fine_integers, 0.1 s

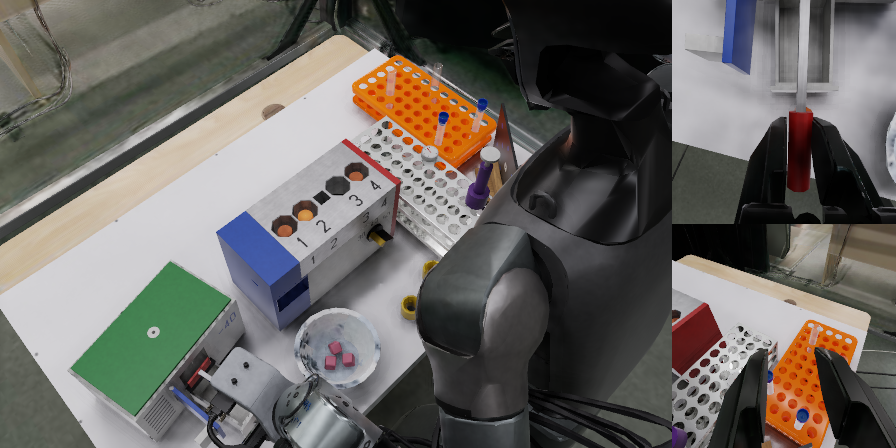R 259 -250 243, 79 49 -38, 52 -86 -2, 30. L 116 284 76, 42 13 -90, 27 -96 -1, 15. Camera -75 345 773, 41 -36 -84, -66 -75 0
25921,-25024,24313,-22932,-6219,-15268,2956,11649,28445,7615,-29653,-4025,-6770,1467

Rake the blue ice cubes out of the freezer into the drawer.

25924,-25004,24333,-22932,-6220,-15268,2984,12126,28442,7578,-29731,-3970,-6831,0
